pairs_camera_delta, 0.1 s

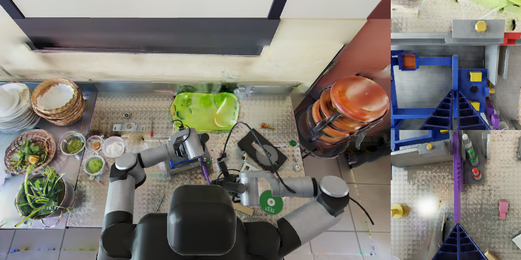R 91 254 1068, -39 10 91, 90 -17 40, 0. L -40 119 1177, -11 19 98, 94 -30 16, 7. Camera 1171, 2 -41 -91

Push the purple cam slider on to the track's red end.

R: position x=-8 y=+35 z=+30 rotation rx=-2.7 ry=-3.2 rz=+0.9 | L: position x=+0 y=+0 z=+0 grip=-7
